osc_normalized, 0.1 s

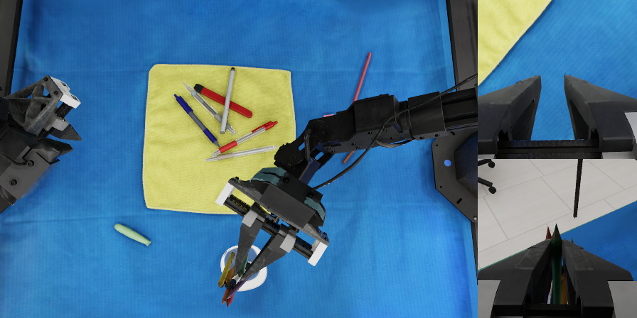R -180 -12 202, -80 51 -31, 53 84 1, 6. L 3 252 167, 0 -37 -93, -68 68 -27, 17. Camera -162 4 791, 22 -1 -98, 1 -100 2

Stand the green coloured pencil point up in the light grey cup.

[-0.001, -0.001, -0.024, -0.004, 0.000, -0.001, 1.00, 0.000, 0.000, 0.000, 0.000, 0.000, 0.000, 0.49]
